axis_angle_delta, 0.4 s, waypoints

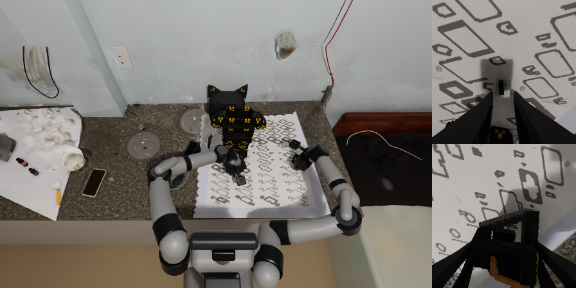R 446 -417 68, 15 16 -98, 71 -70 0, 69. L 411 -78 36, -1 0 -100, -26 97 0, 27. Camera -121 22 1140, 54 -1 -84, -1 -100 0

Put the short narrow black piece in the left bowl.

right position: 0.0 0.0 0.0; gripper: 2.9
left position: -0.1 -0.2 -2.7; rotation: 0.01 0.05 1.00 1.1; gripper: 2.8
